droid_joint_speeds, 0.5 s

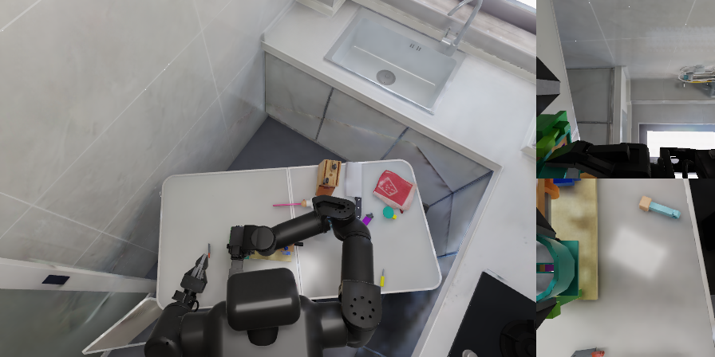R joints -70 -16 102 -118 28 25 83, 243 72 168, 1 2 -100, 17 99 2, 54. L joints 55 10 7 -110 11 -38 -26, 222 214 190, 91 -41 -2, -41 -91 -2, 0. Camera 76 -20 1373, 35 -2 -93, -8 -100 0

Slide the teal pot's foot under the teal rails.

[-0.02, -0.02, -0.02, 0.06, -0.03, -0.08, -0.02, 0.52, 0.00, 0.00, 0.00, 0.00, 0.00, 0.00, 0.00, 1.00]
